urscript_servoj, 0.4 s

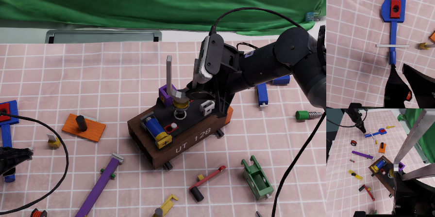R joints 13 118 -103 45 65 -82, 431 -32 174, 10 70 -71, 99 -14 1, 14. L joints 7 89 -49 2 39 -11, 309 344 66, 26 7 -96, 27 -96 1, 22. Camera -1 14 861, 49 1 -87, 3 -100 0
servoj([0.2282, 2.0653, -1.7947, 0.7904, 1.1422, -1.4366]) # right
rq_move(220) # right
servoj([0.1158, 1.5521, -0.8533, 0.0267, 0.6803, -0.2006]) # left
rq_move(200) # left

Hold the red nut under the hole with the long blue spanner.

rq_move(255) # right
servoj([0.1222, 1.5544, -0.8478, 0.0338, 0.6779, -0.2006]) # left
rq_move(203) # left
